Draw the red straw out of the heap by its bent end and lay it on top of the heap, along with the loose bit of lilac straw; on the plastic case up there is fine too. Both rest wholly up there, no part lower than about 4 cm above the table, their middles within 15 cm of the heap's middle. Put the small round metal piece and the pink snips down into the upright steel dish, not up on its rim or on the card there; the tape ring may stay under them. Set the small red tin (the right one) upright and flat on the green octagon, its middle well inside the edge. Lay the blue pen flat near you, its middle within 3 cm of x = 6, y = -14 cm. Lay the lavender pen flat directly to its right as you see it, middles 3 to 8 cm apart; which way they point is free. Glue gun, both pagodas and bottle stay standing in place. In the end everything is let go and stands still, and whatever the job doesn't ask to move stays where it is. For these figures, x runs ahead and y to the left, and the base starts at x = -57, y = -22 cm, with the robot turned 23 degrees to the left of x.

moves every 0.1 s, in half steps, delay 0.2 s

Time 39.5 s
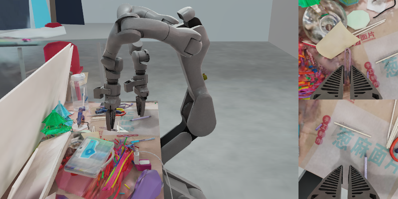C520 R489696712499600496454503589018e467568783 L452695661492600496537507593018e482546612 E500530

R500504427 L455494490495526503490
R502506426500504502500 L451498489495528503490
R504508430 L455500490495526503490
R506512430500504500500e482522425 L453504490494528503490
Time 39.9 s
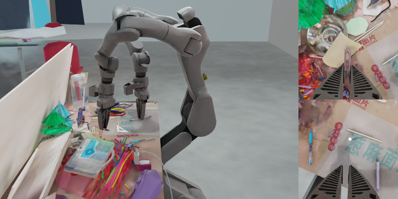C520 R490696697498600497457502590018e459569767 L442693658488599495553511584018e481546615 E500530

R504516428e486526425 L447506487493532505490
R502514442498504500500 L461506491495524503490
R503516448 L457508490494524501490
R504518444 L441510486492534503490
